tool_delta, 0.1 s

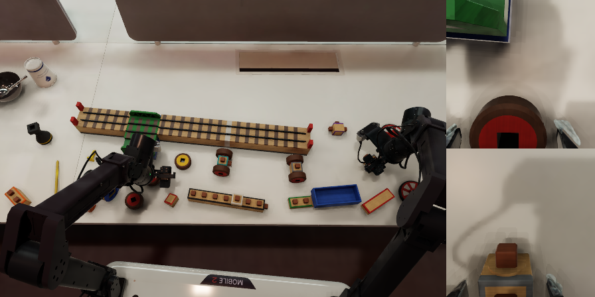R 462 851 365, -7 99 11, 83 0 55, 52. L -221 859 316, 2 97 25, 100 0 -5, 71. Camera 878, 0 90 44, 100 0 0

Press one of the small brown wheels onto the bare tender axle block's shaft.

R500500500500500500499 L500500500500500500499
